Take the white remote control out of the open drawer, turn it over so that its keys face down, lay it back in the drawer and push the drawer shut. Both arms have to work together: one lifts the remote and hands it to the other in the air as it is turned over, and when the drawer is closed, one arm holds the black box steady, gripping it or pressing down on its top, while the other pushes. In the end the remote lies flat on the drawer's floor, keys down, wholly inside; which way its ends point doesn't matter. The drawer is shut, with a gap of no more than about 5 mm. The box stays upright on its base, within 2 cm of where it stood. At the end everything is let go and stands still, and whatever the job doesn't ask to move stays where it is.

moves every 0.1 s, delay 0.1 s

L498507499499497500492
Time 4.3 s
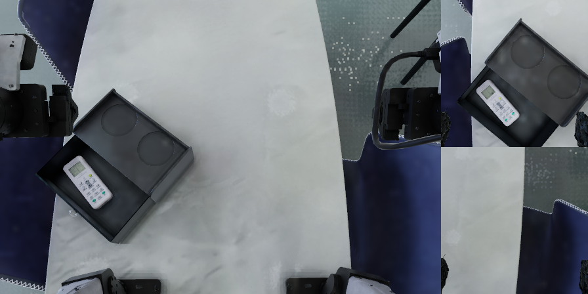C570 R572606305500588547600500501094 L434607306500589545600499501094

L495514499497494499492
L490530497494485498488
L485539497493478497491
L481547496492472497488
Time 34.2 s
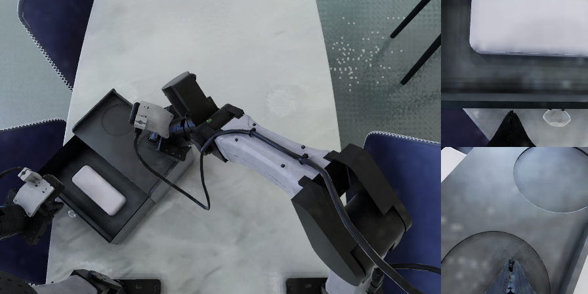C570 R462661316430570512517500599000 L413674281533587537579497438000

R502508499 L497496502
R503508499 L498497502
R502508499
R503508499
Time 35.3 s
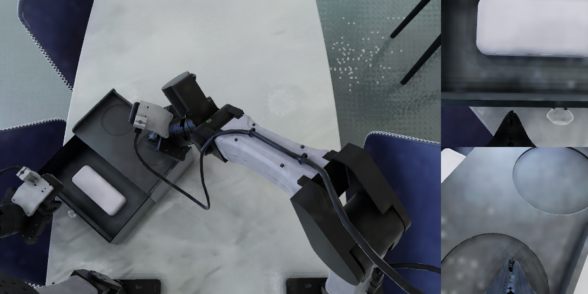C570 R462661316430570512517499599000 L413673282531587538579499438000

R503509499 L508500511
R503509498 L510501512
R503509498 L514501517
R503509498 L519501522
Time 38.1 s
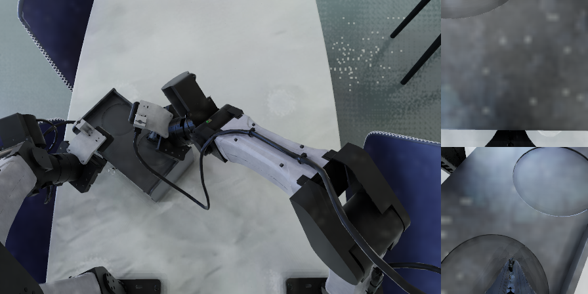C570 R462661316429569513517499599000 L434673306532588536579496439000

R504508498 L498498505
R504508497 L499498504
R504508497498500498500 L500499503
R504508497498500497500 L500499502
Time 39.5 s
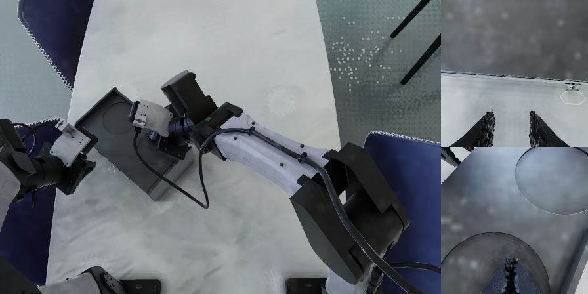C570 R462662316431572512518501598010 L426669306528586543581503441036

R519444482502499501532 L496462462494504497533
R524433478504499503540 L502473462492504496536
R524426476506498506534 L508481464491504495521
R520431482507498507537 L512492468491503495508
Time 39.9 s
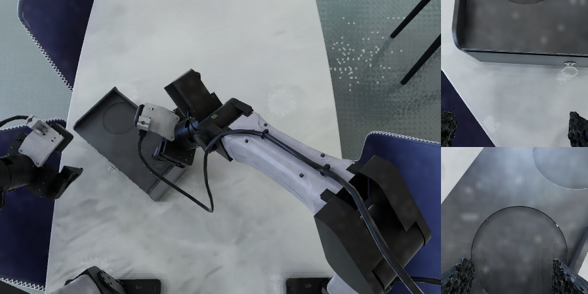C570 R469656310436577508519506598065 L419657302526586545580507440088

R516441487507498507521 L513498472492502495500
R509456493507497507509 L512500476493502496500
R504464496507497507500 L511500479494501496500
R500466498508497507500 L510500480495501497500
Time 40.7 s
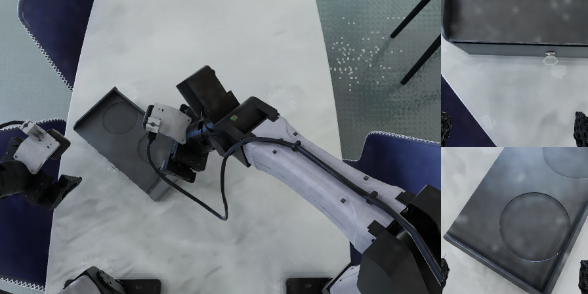C570 R475648305437577507519506598093 L421654297528587541579504438092

R496470502507498508500 L506504492496500497500
R495480501505498506500 L504504495498500498500
R495489502503499504500 L502504497
R496494503502499502500 L501503499
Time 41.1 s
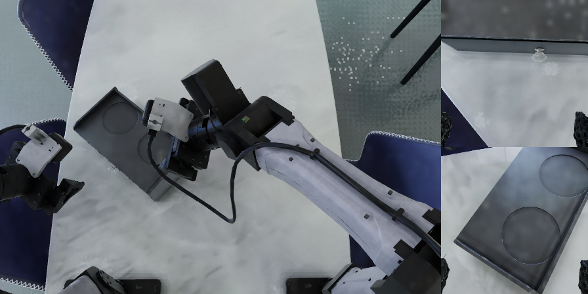C570 R475641305433573510517502599093 L423655295531587538578500438092

R497496503
R497496503
R497496503
R498497503
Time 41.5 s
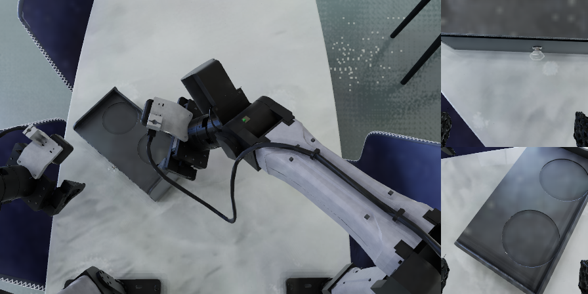C570 R474640305432573510516501599093 L423655295531587538578499438092

R498497503
R499499502
hold
R500502500
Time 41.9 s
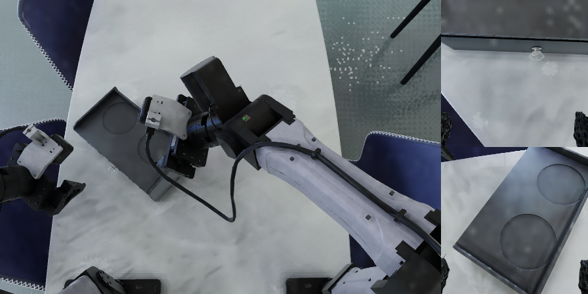C570 R474639306431572511516500599093 L423655295531587538578499438092

R500502500
R500502500
R500502500
R500503500
R500502500
R500503500
R500502500
R500503500
R500503500
R501503500
R500502500
R500503500
R501502500
R501502500
hold
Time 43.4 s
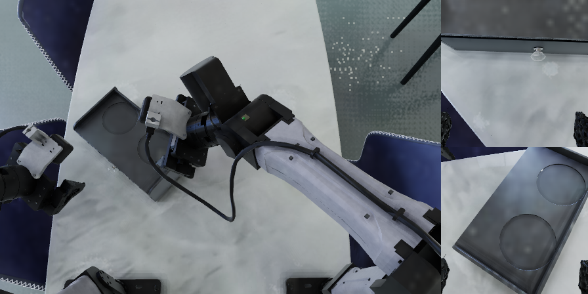C570 R474639306431572511516501599093 L423655295531587538578500438092

hold
hold
hold
hold
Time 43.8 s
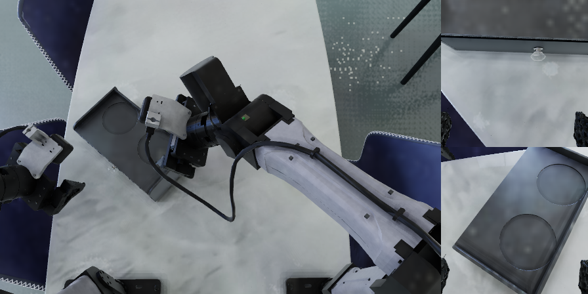C570 R474639306431572511516501599093 L423655295531587538578500438092

done
